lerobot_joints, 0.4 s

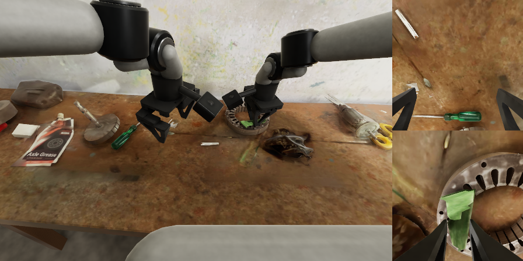R joints -91 37 -93 -92 19 26 -60, 490 -116 40, 0 1 -100, 97 26 0, 24. L joints -91 63 -82 -129 5 26 -75, 382 113 122, -1 0 -100, -87 49 1, 89. Torso joints 480. Base. Camera 64 58 434, 70 0 -72, 0 -100 0
{"right_j1.pos": -90.6, "right_j2.pos": 36.9, "right_j3.pos": -92.6, "right_j4.pos": -92.4, "right_j5.pos": 18.7, "right_j6.pos": 26.1, "right_j7.pos": -59.7, "right_grip.pos": 27, "left_j1.pos": -90.7, "left_j2.pos": 62.9, "left_j3.pos": -81.6, "left_j4.pos": -128.7, "left_j5.pos": 4.6, "left_j6.pos": 26.1, "left_j7.pos": -74.5, "left_grip.pos": 99, "t1.pos": 480.0, "forward.pos": 0.0, "left.pos": 0.0, "turn_left.pos": 0.0}

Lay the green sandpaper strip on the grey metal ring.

{"right_j1.pos": -90.4, "right_j2.pos": 36.6, "right_j3.pos": -92.9, "right_j4.pos": -92.3, "right_j5.pos": 18.7, "right_j6.pos": 26.2, "right_j7.pos": -59.3, "right_grip.pos": 0, "left_j1.pos": -90.9, "left_j2.pos": 62.8, "left_j3.pos": -81.6, "left_j4.pos": -128.6, "left_j5.pos": 4.7, "left_j6.pos": 26.0, "left_j7.pos": -74.4, "left_grip.pos": 100, "t1.pos": 480.0, "forward.pos": 0.0, "left.pos": 0.0, "turn_left.pos": 0.0}
